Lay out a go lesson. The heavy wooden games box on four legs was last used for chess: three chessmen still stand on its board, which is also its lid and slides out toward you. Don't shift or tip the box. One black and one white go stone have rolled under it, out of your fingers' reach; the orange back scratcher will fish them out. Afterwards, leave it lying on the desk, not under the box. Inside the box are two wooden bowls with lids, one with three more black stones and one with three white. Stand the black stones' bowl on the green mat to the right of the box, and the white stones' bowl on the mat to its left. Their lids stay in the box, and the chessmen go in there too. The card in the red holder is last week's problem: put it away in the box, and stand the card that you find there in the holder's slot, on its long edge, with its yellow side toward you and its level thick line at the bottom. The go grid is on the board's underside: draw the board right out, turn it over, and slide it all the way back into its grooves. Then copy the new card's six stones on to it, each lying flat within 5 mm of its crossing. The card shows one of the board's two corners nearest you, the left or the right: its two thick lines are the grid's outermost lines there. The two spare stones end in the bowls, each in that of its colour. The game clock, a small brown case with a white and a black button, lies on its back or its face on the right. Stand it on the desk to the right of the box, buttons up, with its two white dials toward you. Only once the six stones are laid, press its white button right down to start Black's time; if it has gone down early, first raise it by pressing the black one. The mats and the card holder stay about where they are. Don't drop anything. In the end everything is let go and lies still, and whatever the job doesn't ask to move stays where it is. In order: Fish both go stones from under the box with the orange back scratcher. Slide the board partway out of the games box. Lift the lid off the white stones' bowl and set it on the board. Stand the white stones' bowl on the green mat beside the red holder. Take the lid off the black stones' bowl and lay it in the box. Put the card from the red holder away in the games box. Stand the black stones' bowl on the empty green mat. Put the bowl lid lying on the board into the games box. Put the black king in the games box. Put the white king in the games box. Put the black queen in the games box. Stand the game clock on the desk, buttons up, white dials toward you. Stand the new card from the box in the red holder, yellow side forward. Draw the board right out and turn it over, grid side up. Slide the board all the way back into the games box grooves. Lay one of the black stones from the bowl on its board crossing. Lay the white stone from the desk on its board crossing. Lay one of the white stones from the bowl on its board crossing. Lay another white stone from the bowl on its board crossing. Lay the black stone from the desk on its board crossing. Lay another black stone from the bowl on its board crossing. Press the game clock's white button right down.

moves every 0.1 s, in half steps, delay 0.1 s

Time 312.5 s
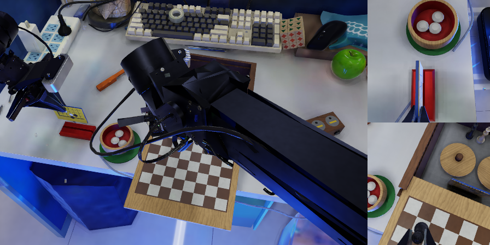C554 R490615339489581558598500518010 L434632354556582489481500402003

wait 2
R517508524500504500491
R534514548500508500491
R540520561500510500491
R538524562500510500491
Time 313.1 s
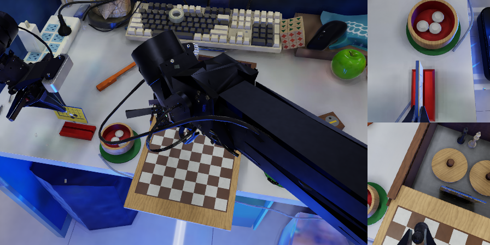C554 R496616345493581559599500513010 L434632354556582489481500402003

R536524562500510500491
R532522558500508500491
R534522558500508500491
R538524560500508500491
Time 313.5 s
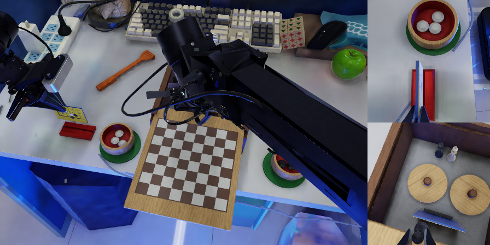C554 R502619355496580559600500507010 L434632354556582489481500402003

R536524558498508500491
R536526558498508500491
R537526556498508500491
R535526554498508500491
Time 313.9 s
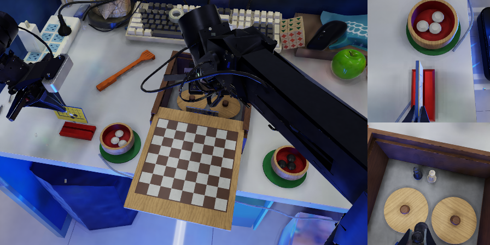C554 R511623368500580560600500499010 L434632354556582489481500402003

R537526556498508500491
R539528555498508500491
R537530550498508500491
R527546535498506498491
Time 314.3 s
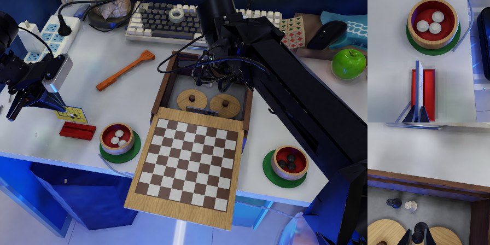C554 R517626378503580561600501494010 L434632354556582489481500402003

R515562522
R502554512
R497538508
R497522506
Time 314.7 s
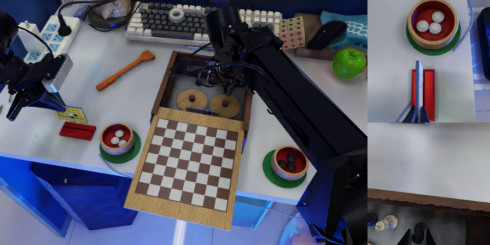C554 R521635381506581559600500491010 L434632354556582489481500402003

R497514504
R495508505
R497502504
R497500504
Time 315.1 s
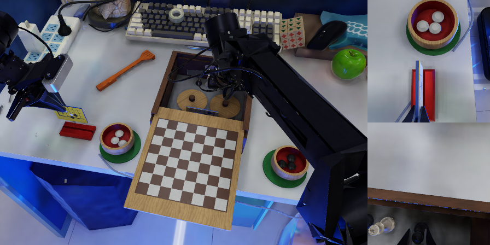C554 R521637382506580559600500491010 L434632354556582489481500402003

R498504502
R498504502
R498504502
R498502502498500500514 L525484505502498500498
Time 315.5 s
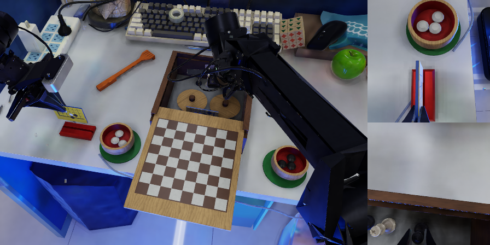C554 R521637382505580560600500491010 L434632354556582489481500402003

R498502500498500500511 L550466510506496499498
R499506496498500500508 L568454513508494499498
R500506498 L548466510508496497498
R500486502 L544470510506494497498
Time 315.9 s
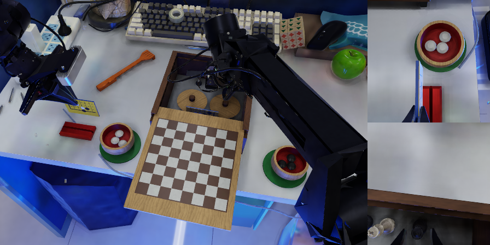C554 R521638382506581558600499491019 L442626356556583493482504402003

R498474502 L550466512506492497498
R500480498 L564454514510492497498
R501490496 L548466510508496499498
R501456496504498499500 L556458515508494499498
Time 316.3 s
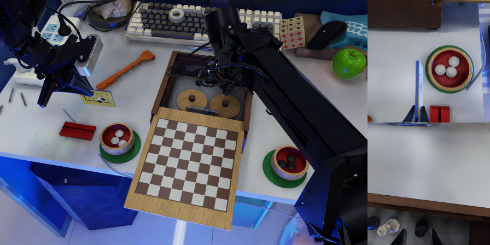C554 R521634382505580560600500491019 L452620357557582497485507401003

R501420496508496501500 L575448519510490499498
R517408490516490502500 L587452519510490499498
R532420482523488503500 L581466516508492499498
R540436483527486503500 L567474520508490501498
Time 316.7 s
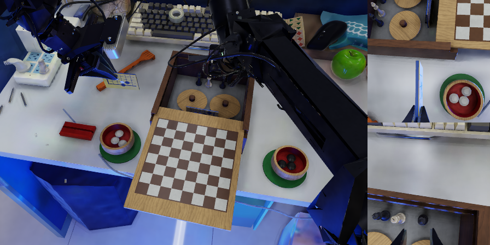C554 R523621379501576565600502497019 L468610360558581506489515402003

R528460498518492502500 L538490515504492501498
R533474492518490502540 L544500516506492501498
R549492475518488502540 L555506521508492501498
R561488470522488501540 L572506525510492499498
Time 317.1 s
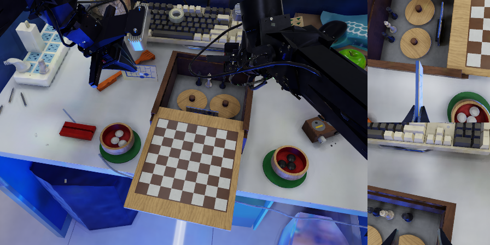C554 R530619374495570571600503503052 L477608362557581511493518402003

R549478488520492501536 L557502517508494499498
R542480484520490501523 L549512520508492499498
R547490474520488501510 L553522523510492499498
R559490470523488503500 L568530524510492499498
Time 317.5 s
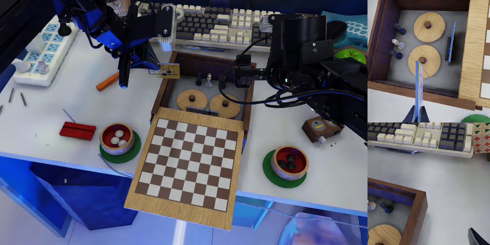C554 R540617370492562578600504508086 L486609363557580515495522403003

R547486486518492502500 L553524517508494501498
R540488483520490501500 L549522520508494501498
R545496474520486501500 L554522525510492499498
R560498468522486501500 L568528526512492498498
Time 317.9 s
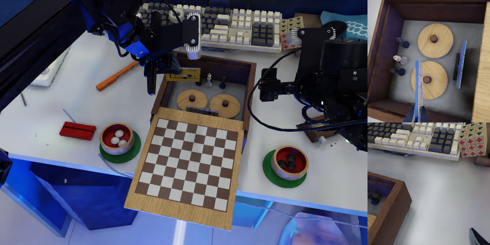C554 R550617365487554583599504513087 L496614365557580519497525403003

R546494482518492502500 L553520517508494499498
R536504483520490501500 L549516520510492497498
R539516477522486501500 L553518523514490496498
R555526471522486501500 L564526526515490494498
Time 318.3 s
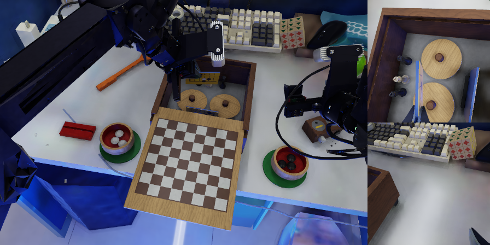C554 R560619360481545587598504519087 L507619367557579524500530404003

R540512483520490499500 L553522517512494496498
R528524484518488500500 L530528516506496499498
R530540482520486501500 L516532518504494501498
R539554477520486501500 L516538516504494501498
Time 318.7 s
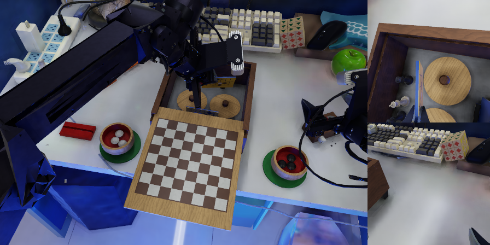C554 R570626355475533591597503526087 L515625369556577529502533406003

R530534484516490500500 L516530512
R524530485518488500500 L511520509
R530540482520488499500 L505512509
R537556475520488501500 L504512512
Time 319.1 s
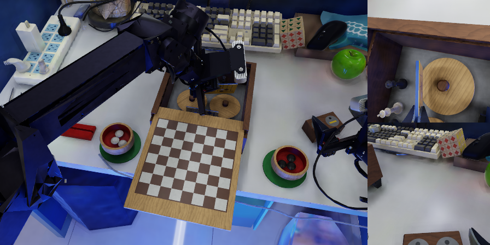C554 R577635351469524592595501531087 L516631369555578529503533406003

R528536480516490500500 L504504512
R509512491510492501500 L504502512
R496498499506496499500 L501504510
R494500499 L501502510
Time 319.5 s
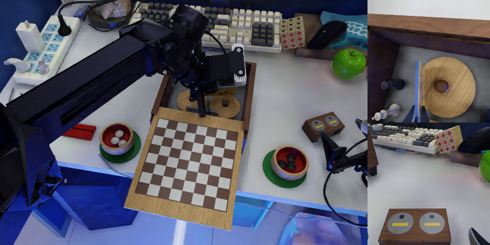C554 R581639349466517593594499534087 L517632369556578529503533406003

R496504499 L501498510
R498506496 L501494510
R498506496 L501494510
R498504498 L501494510504498498514
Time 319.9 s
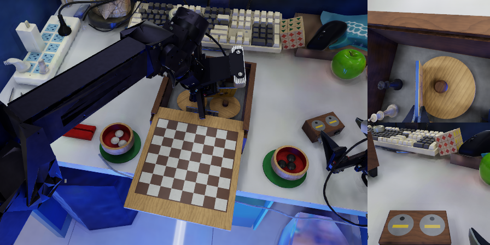C554 R581639349466517593594498535087 L517633369555578529503533406003

L501494510504498498512
L501494508504498498509
L501498504
hold
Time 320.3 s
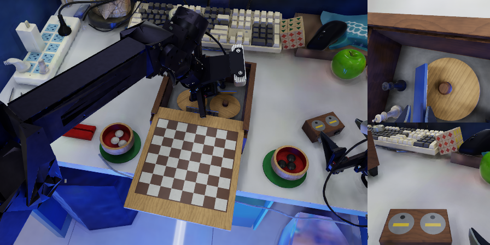C554 R581639349466517593594499535087 L517633370556577530504534406014

L500494502
L500480502
L500470500
L484462488494508497500
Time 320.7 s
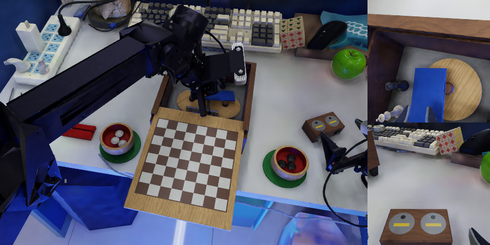C554 R581639349466517593594499535087 L517629371557576532504536407014

L471466476483514494500
L459480463475522491500
L452492460472526489500
L454504458472528489500
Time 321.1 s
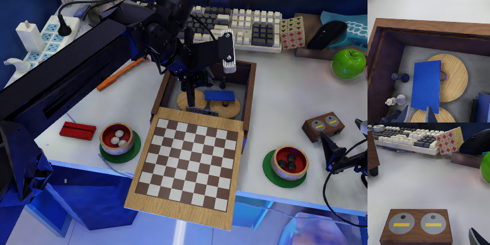C554 R581639349466517592594499535087 L510624368563576518498524403014

L464510456474526489500
L473506459479522491500
L486504472485514494500
L489502475489512493500
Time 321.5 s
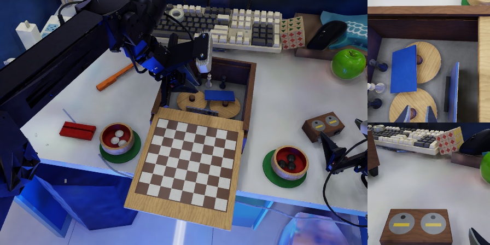C554 R581639349466517592594499535087 L503624362568574502489513401014

L491504477489514493500
L487506477489514493500
L487506479489512493500
L489512479489510493500
